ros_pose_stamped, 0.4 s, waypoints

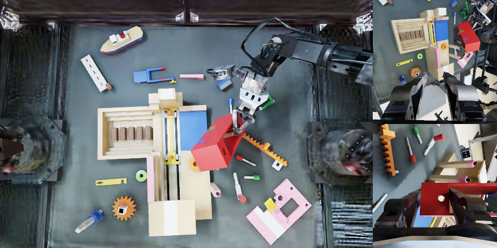R 69 -139 133, -72 29 -63, -50 41 76, 46. L 0 247 394, -2 -50 -87, -6 -86 50, 26. Camera 0 1 699, 12 0 -99, 1 -100 0
right_pose: {position: {x: 0.0689, y: -0.1389, z: 0.1330}, orientation: {x: 0.428, y: -0.795, z: -0.331, w: 0.276}}
right_gripper: {position: 0.0458}
left_pose: {position: {x: 0.0005, y: 0.2472, z: 0.3937}, orientation: {x: 0.965, y: -0.029, z: -0.003, w: 0.260}}
left_gripper: {position: 0.0264}

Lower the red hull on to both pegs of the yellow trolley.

right_pose: {position: {x: 0.0685, y: -0.1234, z: 0.1396}, orientation: {x: 0.466, y: -0.734, z: -0.426, w: 0.249}}
right_gripper: {position: 0.0005}
left_pose: {position: {x: 0.0007, y: 0.2473, z: 0.3934}, orientation: {x: 0.965, y: -0.030, z: -0.003, w: 0.259}}
